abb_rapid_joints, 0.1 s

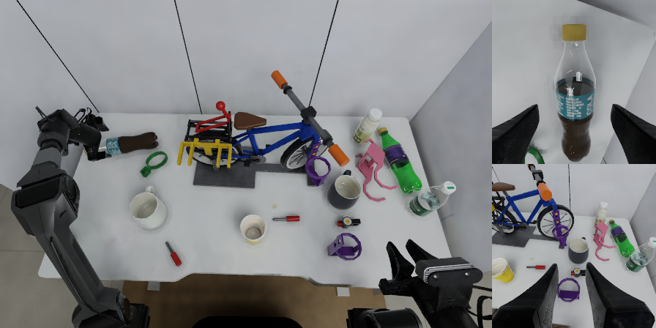R joints 8 10 -35 0 55 0, 130 -293 302, 89 11 -44, 12 -99 1, 31. L joints 23 131 -109 -14 54 -70, 502 480 86, 36 -5 -93, 92 19 34, 84. Camera 1 -6 850, 49 2 -87, 3 -100 -1
T_ROB_R: MoveAbsJ [8.1,9.9,-34.7,-0.5,55.3,-0.5], vmax, fine, tool0;
T_ROB_R: g_MoveTo 31.2;
T_ROB_L: MoveAbsJ [23.2,130.8,-108.8,-14.1,53.7,-70.1], vmax, fine, tool0;
T_ROB_L: g_MoveTo 83.8;

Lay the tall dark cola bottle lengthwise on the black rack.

T_ROB_R: MoveAbsJ [6.9,9.4,-34.3,-0.6,56.9,0.0], vmax, fine, tool0;
T_ROB_R: g_MoveTo 31.9;
T_ROB_L: MoveAbsJ [23.0,131.9,-109.6,-14.8,53.1,-70.3], vmax, fine, tool0;
T_ROB_L: g_MoveTo 84.3;
